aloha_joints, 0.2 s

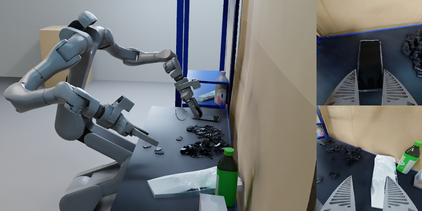R joints -121 -38 66 -124 32 -37 61, 371 -459 191, 71 38 -59, 50 -87 4, 92. L joints 47 55 25 -107 -94 65 41, 574 260 20, 50 -11 -86, -21 -98 0, 72. Camera 536 -1769 813, -9 93 -34, 99 10 0
[0.823, 0.959, 0.432, -1.861, -1.648, 1.136, 0.709, 0.60, -2.119, -0.655, 1.145, -2.158, 0.552, -0.651, 1.070, 0.77]

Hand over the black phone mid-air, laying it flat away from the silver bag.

[0.824, 0.958, 0.437, -1.858, -1.633, 1.128, 0.697, 0.47, -2.120, -0.610, 1.179, -2.117, 0.568, -0.669, 1.071, 0.78]
